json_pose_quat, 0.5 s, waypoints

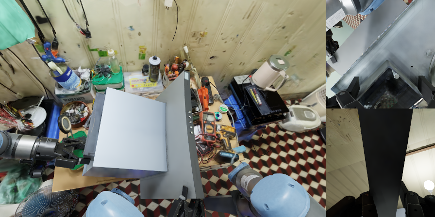R 123 14 376, 88 -28 38, 11 90 42, 38. L 305 347 329, -16 -89 -43, 75 18 -64, 88. Camera 122 165 979, 46 -16 -87, -17 -98 9
{"right": {"position": [0.123, 0.014, 0.376], "rotation": [0.827, 0.211, 0.517, 0.065], "gripper": 0.038}, "left": {"position": [0.305, 0.347, 0.329], "rotation": [0.160, 0.390, 0.750, -0.510], "gripper": 0.088}}

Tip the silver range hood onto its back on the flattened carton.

{"right": {"position": [0.122, 0.014, 0.377], "rotation": [0.827, 0.209, 0.518, 0.068], "gripper": 0.027}, "left": {"gripper": 0.087}}
